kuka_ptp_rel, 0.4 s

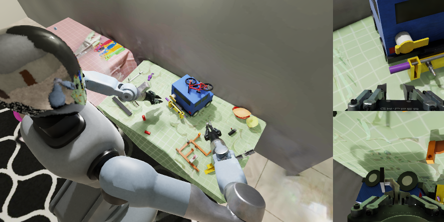R joints 14 30 -89 85 -124 -18 7, 561 -206 114, 60 62 -51, -80 54 -27, 11. L joints 14 -39 52 -103 -76 23 -35, 537 145 73, 66 -20 -73, -41 -91 -11, 27. Camera -15 -393 1122, 41 36 -84, 67 -75 0

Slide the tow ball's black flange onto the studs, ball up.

R: PTP_REL {A1 1.78, A2 -0.32, A3 -0.10, A4 4.73, A5 0.43, A6 1.88, A7 4.05}
R: GRIP(0.0)
L: GRIP(26.7)
